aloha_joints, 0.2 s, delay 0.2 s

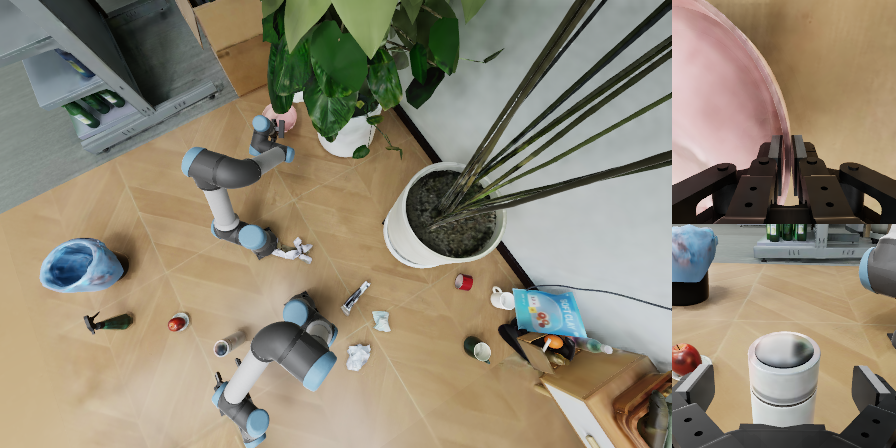R joints -339 -88 120 -72 -156 143, -343 -240 247, -4 97 -25, 100 5 0, 85. L joints -141 -67 114 -161 -85 77, 386 719 89, 25 32 -91, -55 -73 -41, 6. Camera 222 -190 1437, 12 19 -97, 85 -53 0
[-2.467, -1.164, 1.991, -2.805, -1.477, 1.348, 0.07, -5.912, -1.537, 2.103, -1.258, -2.731, 2.490, 1.00]

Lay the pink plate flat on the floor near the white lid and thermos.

[-2.416, -1.464, 2.133, -2.644, -1.467, 1.341, 0.00, -5.912, -1.537, 2.103, -1.258, -2.731, 2.490, 1.00]
